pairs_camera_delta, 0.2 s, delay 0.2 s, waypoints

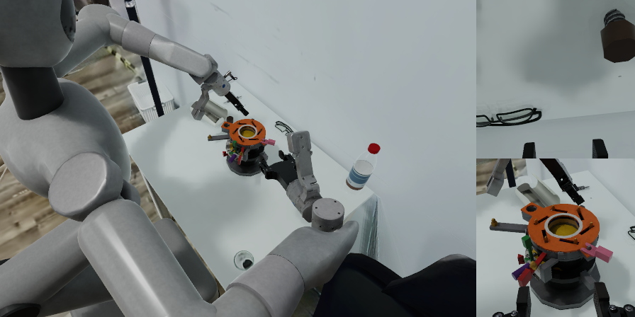R 92 0 779, -32 -50 80, 94 -26 21, 49. L 16 -192 1128, 49 36 79, -45 -67 59, 44. Camera 878, 0 -63 -78

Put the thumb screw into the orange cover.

R: position x=+0 y=+0 z=+0 grip=+1 | L: position x=-39 y=+8 z=+21 rotation rx=+0.1 ry=-5.0 rz=-3.3 grip=+1
